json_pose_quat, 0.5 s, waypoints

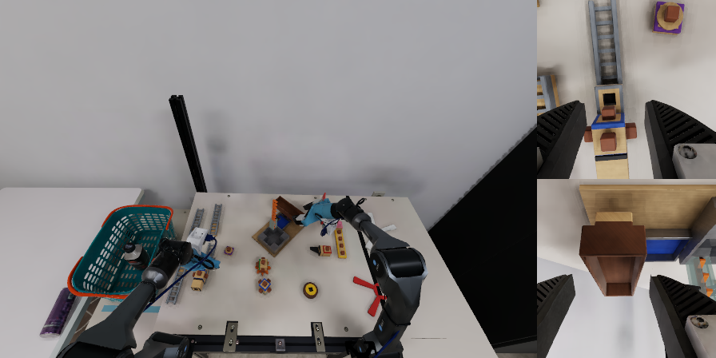R 469 -123 87, 47 49 -73, -72 69 0, 67. L 242 247 74, 28 -6 -96, -17 -99 1, 49. Camera -87 36 853, 70 -2 -71, 1 -100 3
{"right": {"position": [0.469, -0.123, 0.087], "rotation": [0.337, -0.364, 0.857, 0.144], "gripper": 0.067}, "left": {"position": [0.242, 0.247, 0.074], "rotation": [0.018, 0.986, -0.083, 0.145], "gripper": 0.049}}

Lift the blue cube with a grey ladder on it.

{"right": {"position": [0.469, -0.122, 0.091], "rotation": [0.338, -0.368, 0.854, 0.146], "gripper": 0.068}, "left": {"position": [0.240, 0.257, 0.062], "rotation": [0.008, 0.990, -0.042, 0.134], "gripper": 0.048}}
